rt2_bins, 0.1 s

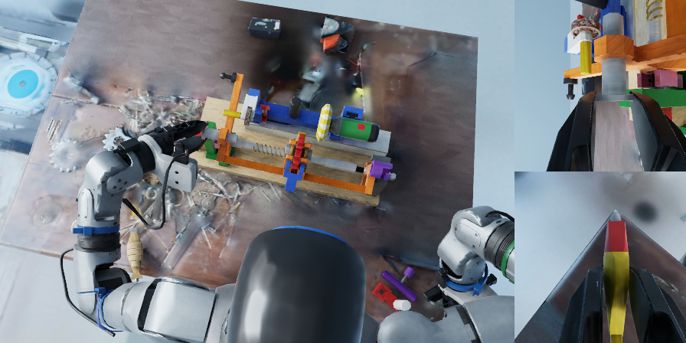R 89 -280 37, -36 -33 -87, -63 78 -3, 17. L 284 187 130, 67 -63 -39, -49 2 -87, 24. Camera -1 41 859, 31 6 -95, 19 -98 0

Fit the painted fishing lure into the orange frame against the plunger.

0 129 130 131 136 120 119 254 128 128 128 128 128 128 223
